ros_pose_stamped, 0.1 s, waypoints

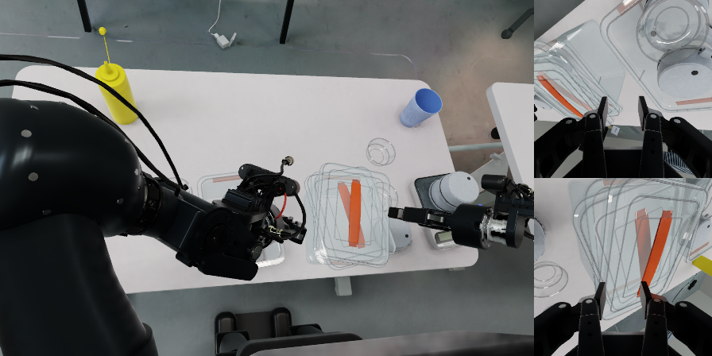R 296 -199 207, 37 50 -78, 1 84 55, 41. L 295 52 201, 27 -45 -85, 48 83 -28, 40. Camera 138 200 851, 34 -18 -92, -7 -98 17
right_pose: {position: {x: 0.2962, y: -0.1992, z: 0.2068}, orientation: {x: 0.059, y: 0.941, z: 0.279, w: 0.181}}
right_gripper: {position: 0.0408}
left_pose: {position: {x: 0.2950, y: 0.0522, z: 0.2007}, orientation: {x: 0.217, y: 0.937, z: -0.196, w: 0.189}}
left_gripper: {position: 0.0403}

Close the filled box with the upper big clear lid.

right_pose: {position: {x: 0.2958, y: -0.1992, z: 0.2057}, orientation: {x: 0.060, y: 0.941, z: 0.279, w: 0.181}}
right_gripper: {position: 0.0402}
left_pose: {position: {x: 0.3117, y: 0.0062, z: 0.2084}, orientation: {x: 0.198, y: 0.933, z: -0.237, w: 0.183}}
left_gripper: {position: 0.0398}
